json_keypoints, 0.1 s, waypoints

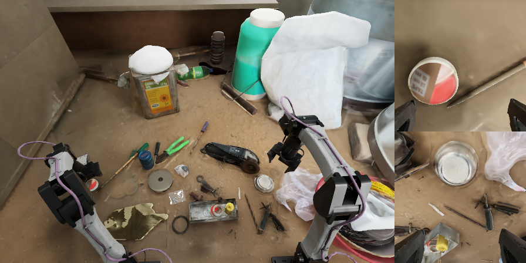R 340 -282 201, -8 8 -99, -71 -70 0, 65. L 377 570 71, 17 -6 -98, 38 -92 12, 79. Camera -61 72 916, 64 -2 -77, -3 -100 -1
{"right": {"points": [349.3, -292.1, 320.2, 370.0, -252.3, 201.0, 309.2, -312.0, 201.0]}, "left": {"points": [356.8, 576.7, 189.0, 395.6, 524.4, 76.7, 358.0, 615.3, 65.1]}}

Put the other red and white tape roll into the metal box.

{"right": {"points": [350.0, -292.3, 319.9, 369.8, -252.5, 200.7, 310.0, -312.3, 200.8]}, "left": {"points": [356.4, 592.3, 188.8, 390.0, 546.0, 72.1, 350.7, 637.6, 67.2]}}
